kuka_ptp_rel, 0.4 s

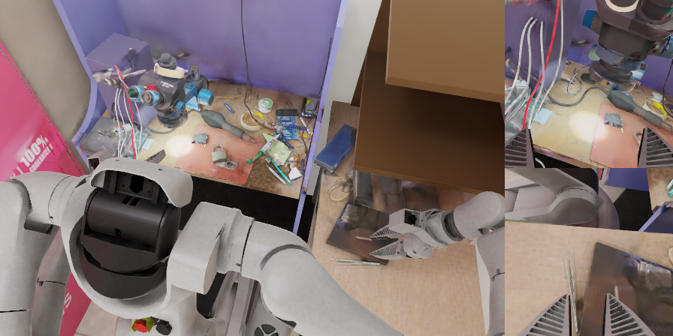R joints -153 -67 71 -101 18 19 78, 263 -435 94, 9 44 -89, 99 5 13, 38. L joints 142 -18 -10 -167 -17 32 -10, 344 272 146, 91 3 -41, 17 -94 30, 119. Camera -215 -220 993, 57 16 -80, 26 -96 0

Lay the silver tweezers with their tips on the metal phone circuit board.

R: PTP_REL {A1 -5.28, A2 -2.64, A3 3.23, A4 2.25, A5 -0.64, A6 3.21, A7 -0.12}
R: GRIP(37.1)
L: GRIP(119.2)
